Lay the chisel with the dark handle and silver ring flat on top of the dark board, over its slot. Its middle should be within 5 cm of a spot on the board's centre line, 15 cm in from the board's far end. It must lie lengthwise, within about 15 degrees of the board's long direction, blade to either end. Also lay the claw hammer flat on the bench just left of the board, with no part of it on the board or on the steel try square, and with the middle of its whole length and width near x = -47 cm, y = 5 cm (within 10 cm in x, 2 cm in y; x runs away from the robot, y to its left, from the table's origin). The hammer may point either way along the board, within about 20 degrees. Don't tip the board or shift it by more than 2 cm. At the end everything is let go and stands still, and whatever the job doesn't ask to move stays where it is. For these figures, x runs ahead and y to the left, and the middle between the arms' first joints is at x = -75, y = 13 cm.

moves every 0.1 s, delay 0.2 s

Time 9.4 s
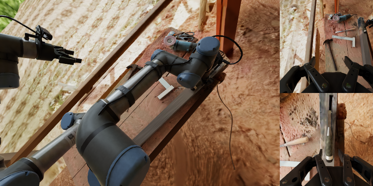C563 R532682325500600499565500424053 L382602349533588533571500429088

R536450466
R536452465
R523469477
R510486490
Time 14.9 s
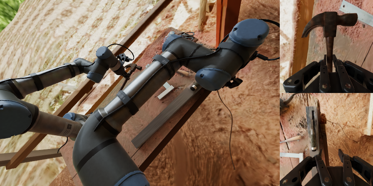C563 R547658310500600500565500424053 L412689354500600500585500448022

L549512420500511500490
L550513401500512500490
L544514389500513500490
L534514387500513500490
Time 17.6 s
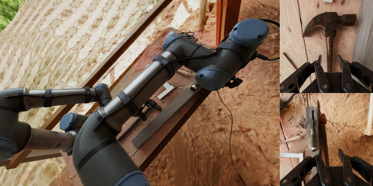C563 R547658310500600500565500424053 L437702286500600500567500426052

L501446500
L501446500
L501465500
L501484501
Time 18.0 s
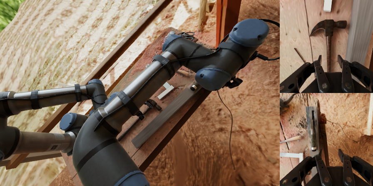C563 R547658310500600500565500424053 L437687286499600500567501426052

hold
hold
hold
hold
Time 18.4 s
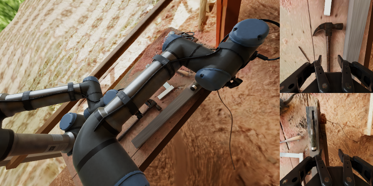C563 R547658310500600500565500424053 L437680286499600500567501426052

hold
hold
hold
hold
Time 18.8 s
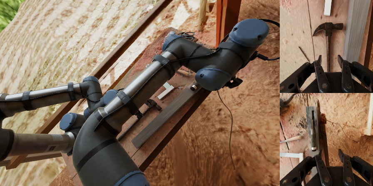C563 R547658310500600500565500424053 L437680286499600500567501426052

hold
hold
hold
hold
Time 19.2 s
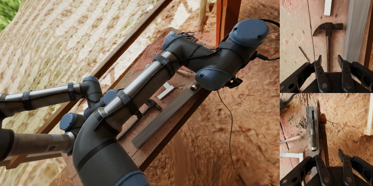C563 R547658310500600500565500424053 L437680286499600500567501426052

done
